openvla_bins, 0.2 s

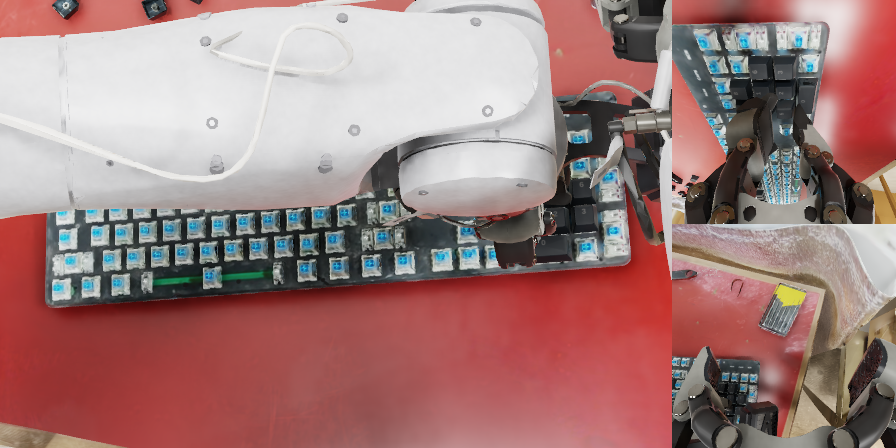R 213 -154 695, 9 -62 78, 97 -13 -21, 121. L 129 -5 830, 25 21 94, 3 97 -23, 13. Camera 848, -22 -28 -94

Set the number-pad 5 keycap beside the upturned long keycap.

128 128 128 128 128 128 255 126 127 121 128 128 128 14
